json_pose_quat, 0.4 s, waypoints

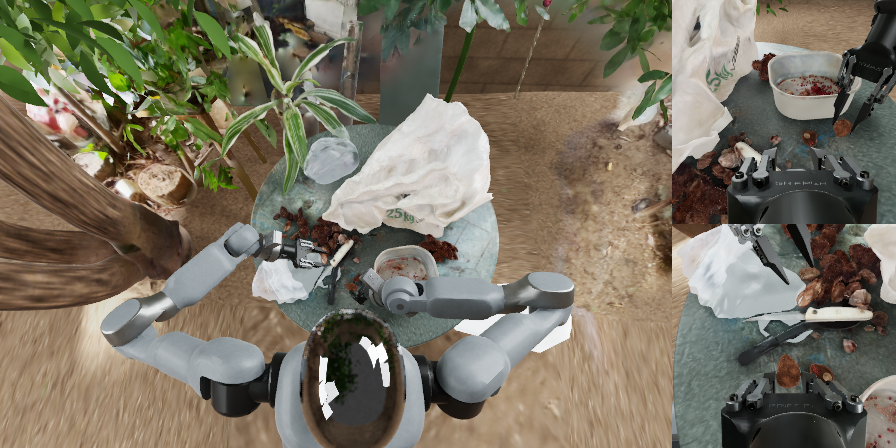R 296 -19 81, 30 39 -87, 79 -62 -1, 30. L 381 73 125, 4 -81 -59, -100 -5 1, 41. Camera -19 13 1313, 41 2 -91, 2 -100 -2
{"right": {"position": [0.296, -0.019, 0.081], "rotation": [0.113, -0.871, -0.422, -0.225], "gripper": 0.030}, "left": {"position": [0.381, 0.073, 0.125], "rotation": [0.313, 0.649, -0.612, 0.326], "gripper": 0.041}}

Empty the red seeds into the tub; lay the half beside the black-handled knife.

{"right": {"position": [0.296, -0.009, 0.036], "rotation": [0.089, -0.877, -0.437, -0.178], "gripper": 0.024}, "left": {"position": [0.383, 0.079, 0.141], "rotation": [0.313, 0.648, -0.613, 0.327], "gripper": 0.042}}
